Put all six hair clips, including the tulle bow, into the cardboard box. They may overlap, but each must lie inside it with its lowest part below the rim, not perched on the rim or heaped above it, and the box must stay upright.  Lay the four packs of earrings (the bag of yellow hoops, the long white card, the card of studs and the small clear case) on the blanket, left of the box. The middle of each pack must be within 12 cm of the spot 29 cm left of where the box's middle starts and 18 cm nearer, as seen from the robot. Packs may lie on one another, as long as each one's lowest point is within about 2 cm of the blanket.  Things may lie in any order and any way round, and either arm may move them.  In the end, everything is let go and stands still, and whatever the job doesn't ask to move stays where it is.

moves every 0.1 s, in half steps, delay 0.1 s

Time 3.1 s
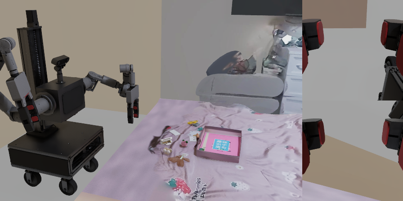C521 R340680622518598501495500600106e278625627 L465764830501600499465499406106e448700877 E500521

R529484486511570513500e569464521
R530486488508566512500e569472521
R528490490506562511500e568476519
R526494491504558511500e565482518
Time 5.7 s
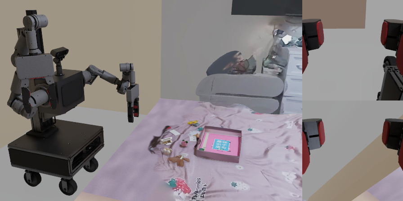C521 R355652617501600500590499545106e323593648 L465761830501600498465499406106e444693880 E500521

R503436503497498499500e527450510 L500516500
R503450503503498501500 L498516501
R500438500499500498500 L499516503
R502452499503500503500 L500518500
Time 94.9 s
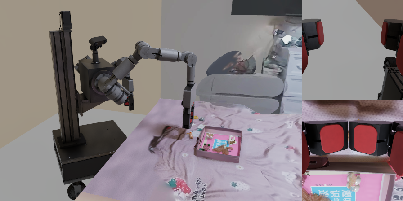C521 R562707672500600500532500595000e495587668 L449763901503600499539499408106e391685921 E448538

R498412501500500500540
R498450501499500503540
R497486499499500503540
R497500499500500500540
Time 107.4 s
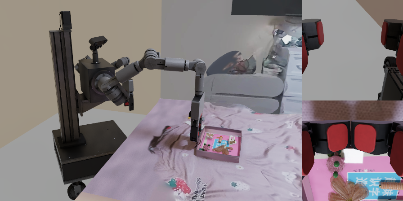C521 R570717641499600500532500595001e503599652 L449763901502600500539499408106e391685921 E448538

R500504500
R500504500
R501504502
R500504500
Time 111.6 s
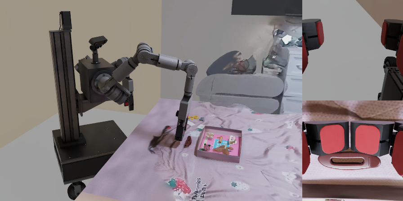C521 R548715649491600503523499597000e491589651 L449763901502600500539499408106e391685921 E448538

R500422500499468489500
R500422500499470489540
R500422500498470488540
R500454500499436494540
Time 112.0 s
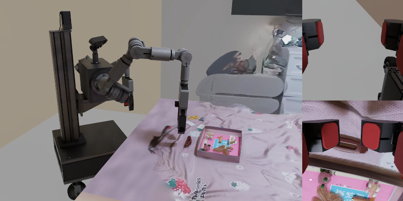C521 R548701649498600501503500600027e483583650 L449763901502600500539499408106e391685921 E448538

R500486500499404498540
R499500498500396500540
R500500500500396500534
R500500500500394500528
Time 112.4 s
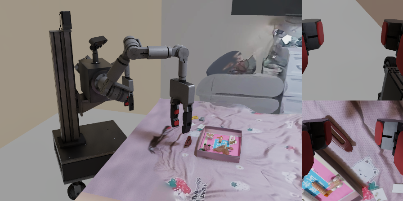C521 R548698649500600499432500574098e479584644 L449763901502600500539499408106e391685921 E448538

R500498500500394500511
R499494498500440500500
R501492497500486500500
R499494498
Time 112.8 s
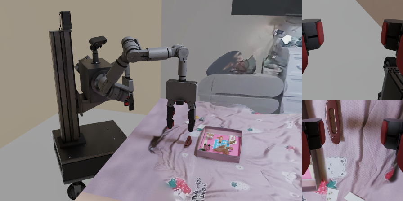C521 R547697649500600499406500535106e479586640 L449763901502600500539499408106e391685921 E448538

R500500500
hold
R500502500
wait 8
R510506502500498500495
R519512506500498500495
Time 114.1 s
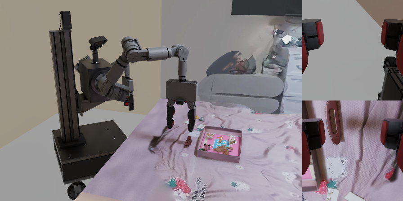C521 R548697649500600499406500535099e480586640 L449763901502600500539499408106e391685921 E448538

R522516507500498500493
R522516507500496500493
R521516505
R521516505500498500493
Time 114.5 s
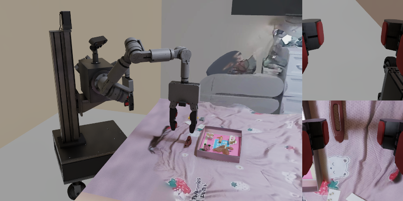C521 R552701650500600499406500533093e484588642 L449763901502600500539499408106e391685921 E448538

R522516507500496500493
R522516507500496500493
R522518507500498500493
R519516506500498500510
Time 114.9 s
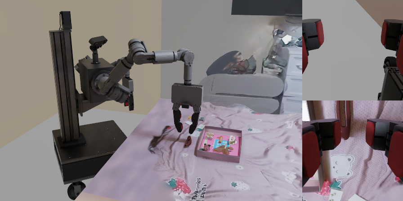C521 R557705651500600499405500531079e488590643 L449763901502600500539499408106e391685921 E448538

R515518503501498502493
R513522502501498502509
R510526502500498500493
R506526503500498500516
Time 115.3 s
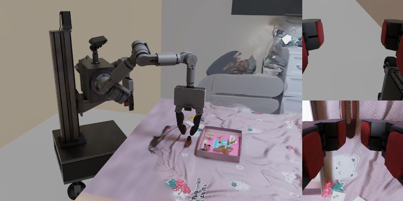C521 R561709652500600500405500530067e492592644 L450763901502600500539499408106e391685921 E448538

R503526501500500500493
R500524500500500500512
R500524500
R500526500500500500505
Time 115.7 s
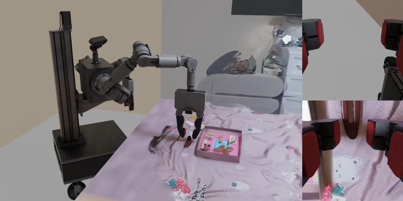C521 R561713653500600500404500530055e493593644 L450763901502600500539499408106e391685921 E448538

R500526500500500500508
R500516500500500500493
R500506500500500500493
R500502500500500500493
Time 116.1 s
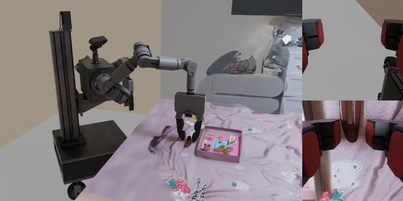C521 R561718653500600500404500530052e493594643 L450763901502600500539499408106e391685921 E448538

R500502500500500500493
R500500500500500500493
R500498500500500500493
R500498500500500500493
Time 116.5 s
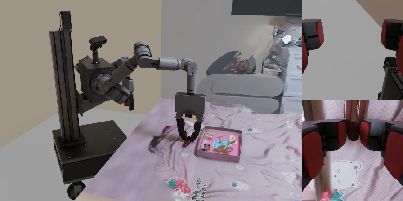C521 R561718653500600500404500530030e493594643 L450763901502600500539499408106e391685921 E448538

R500500500500500500495
R500500500500500500496
R500498500500500500495
hold
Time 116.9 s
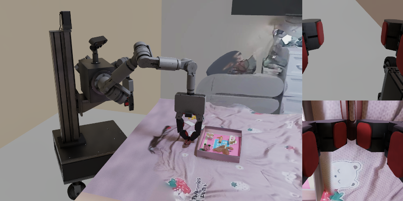C521 R561718653500600500405500530004e493594643 L449763901502600500539499408106e391685921 E448538

hold
hold
R500472500500500500507
R500446500
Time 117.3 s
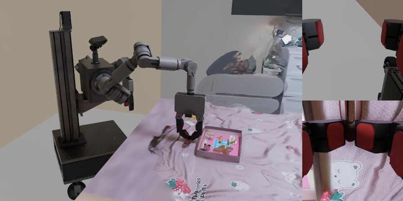C521 R560717652499600500405499530003e493594644 L449763901502600500539499408106e391685921 E448538

R500436500
R500436500
R498436501
R500436500
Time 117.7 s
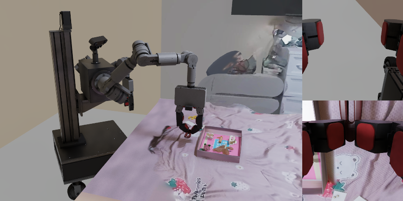C521 R560704652499600499405500530003e492592646 L449763901502600500539499408106e391685921 E448538

R500462500
R498488501
hold
hold
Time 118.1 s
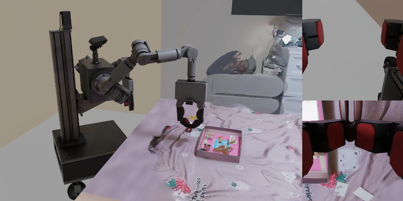C521 R561698652500600500405500530003e492591647 L450763901502600500539499408106e392685921 E448538

hold
R502500499500502500500e499498498
R508502498502510499500e500500500
R514504497501520497500e504500503
R524504494500530496500e505502504
R532504492502538495500e510504506
R538506491503544494500e512504510
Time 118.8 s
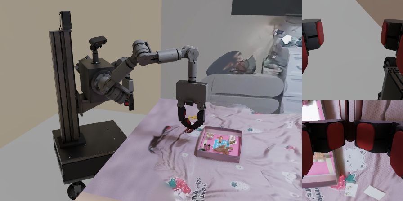C521 R565700651502600500413502549003e493592648 L450763901502600500539499408106e392685921 E448538

R544508488503550492500e515506510
R549506486503556492500e517508511
R552504484503558492500e518510513
R555504480504560491500e518510513
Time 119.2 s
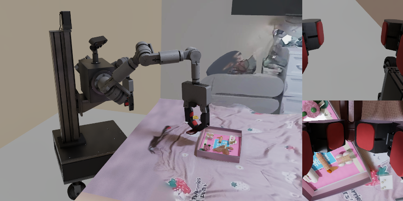C521 R573701649508600501435505576003e496593650 L450763901502600500539499408106e392685921 E448538

R557502479505560488500e515508512
R559500478505560488500e515508512
R560498480505558488500e518510513
R559498478505556488500e516510514
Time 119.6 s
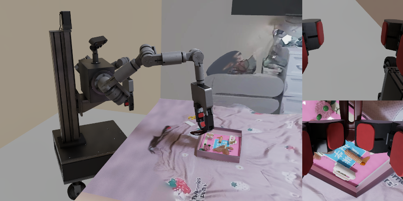C521 R585701644516599499475505597003e499595652 L450763901502600500539499408106e392685921 E448538

R555494480507552487500e514508513
R551494482507548487500e512506510
R546494485505542488500e511508508
R540492486504536491500e511506508
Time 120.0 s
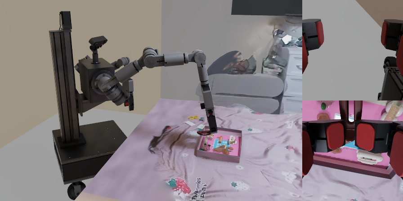C521 R597700640524597496516500599003e503598655 L450763901502600500539499408106e392685921 E448538

R532492488504528491500e509506509
R524496490503522494500e505502504
R514498497503512496500e504502503
R505498497e501500502
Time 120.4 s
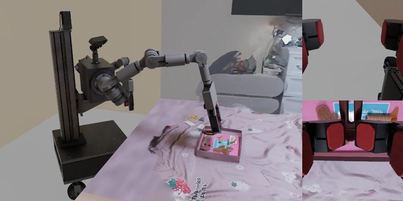C521 R603699638528596494531497595003e504599656 L449763901502600500539499408106e391685921 E448538

hold
hold
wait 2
R500510500
R500522500502500504500
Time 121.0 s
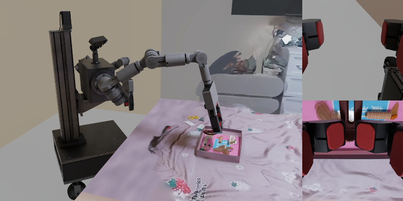C521 R603700638529596494531497595003e505600656 L449763901502600500539499408106e391685921 E448538

R500528500501500506500e522526502
R500520500
R500520500
R500526500501502502500
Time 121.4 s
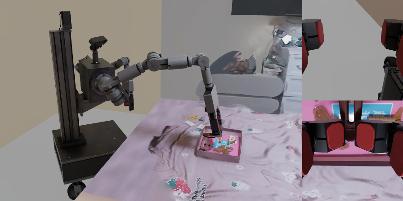C521 R604705638526596494531498595003e508603657 L450763901502600500539499408106e392685921 E448538

R500526500
R499518498
R500518500501500502500
R500524500
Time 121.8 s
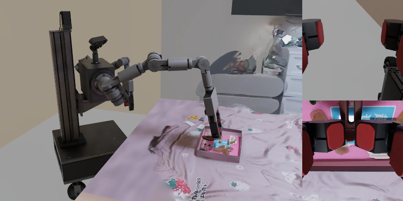C521 R603709638525597494532498595003e509604657 L450763901502600500539499408106e392685921 E448538

R500528500500500504500
R500518500e510514502
R499508498500500500514
R500498500500500500513
